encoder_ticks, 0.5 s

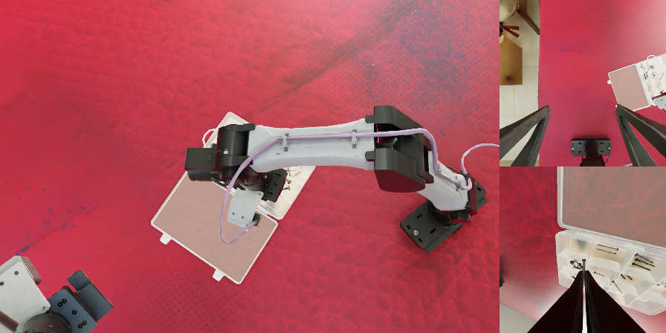R joints 47 132 111 -84 2 -71, 266 -30 71, -15 -20 -97, 86 45 -23, 2. L joints 13 75 90 -79 6 10, 277 353 299, 44 -1 -90, 1 -100 2, 90. Camera 125 126 923, 23 -18 -96, -62 -79 0
2585,3547,3312,1097,2065,1238,2,2194,2907,3076,1147,2118,2166,90

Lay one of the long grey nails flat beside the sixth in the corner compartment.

2579,3365,3081,1290,1990,1992,0,2194,2907,3076,1147,2118,2166,90
